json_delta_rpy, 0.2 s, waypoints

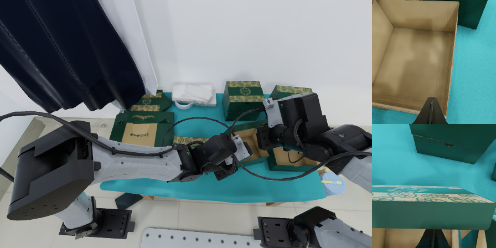R 269 -205 149, 59 17 -79, 29 -96 1, 0. L 203 -126 72, 36 -65 -67, -91 -41 -8, 0. Camera -22 6 623, 55 5 -83, 5 -100 -3

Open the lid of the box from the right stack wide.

{"right": {"position": {"x": 29.5, "y": 11.1, "z": 3.5}, "rotation": {"roll": 0.5, "pitch": 0.5, "yaw": 1.5}}, "left": {"position": {"x": -3.3, "y": 4.4, "z": -10.9}, "rotation": {"roll": 1.5, "pitch": 1.1, "yaw": 0.0}}}
